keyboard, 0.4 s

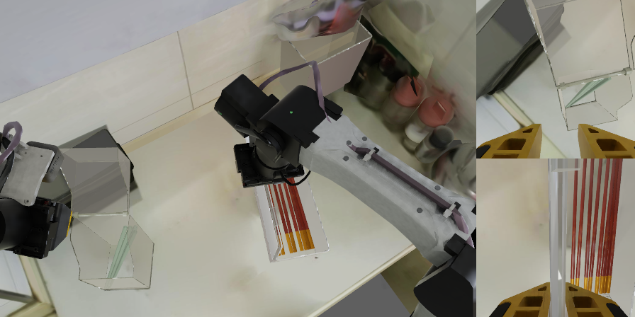R 40 641 271, -9 98 14, 98 7 19, 5. L -263 523 158, 5 93 37, 98 2 -19, 24. Camera 806, 0 91 43, 100 0 0

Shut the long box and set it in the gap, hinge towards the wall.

R> d10 r1 w17 e15 j4 x5 L> d17 f12 s8 k2 e16 x1
